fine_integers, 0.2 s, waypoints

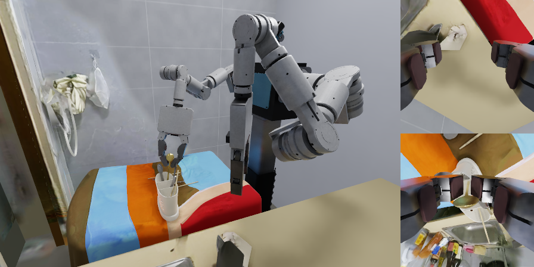R 611 97 164, 24 24 -94, -86 50 -9, 19. L 441 441 259, -7 -4 -100, -66 -75 7, 102. Camera 759 927 631, -32 -88 -34, -94 34 0
61088,9741,16425,-14200,24178,1315,1933,44072,44148,25917,28784,-10956,-727,10173

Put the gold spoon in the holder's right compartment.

60946,10131,14986,-14231,24202,1154,1861,44055,44385,25897,28823,-10902,-723,10132
